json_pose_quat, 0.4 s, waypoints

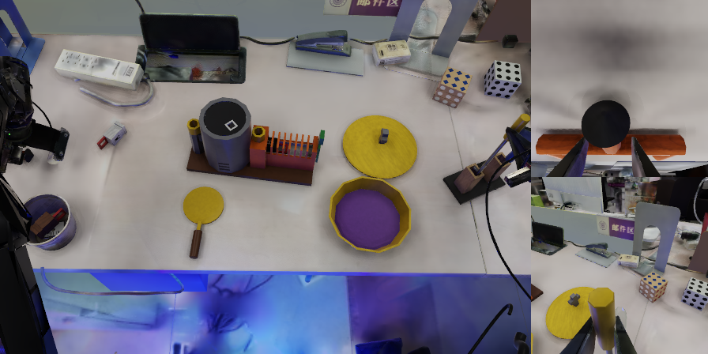R 403 -418 220, 89 39 -22, 40 -92 0, 15. L 489 517 27, 1 45 -89, -100 3 0, 39. Camera -11 8 840, 47 -2 -88, -2 -100 1
{"right": {"position": [0.403, -0.418, 0.220], "rotation": [0.126, -0.765, -0.162, -0.610], "gripper": 0.015}, "left": {"position": [0.489, 0.517, 0.027], "rotation": [0.167, -0.678, 0.697, 0.163], "gripper": 0.039}}

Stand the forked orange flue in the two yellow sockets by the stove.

{"right": {"position": [0.403, -0.418, 0.212], "rotation": [0.127, -0.767, -0.160, -0.609], "gripper": 0.000}, "left": {"position": [0.490, 0.522, 0.014], "rotation": [0.169, -0.678, 0.697, 0.162]}}
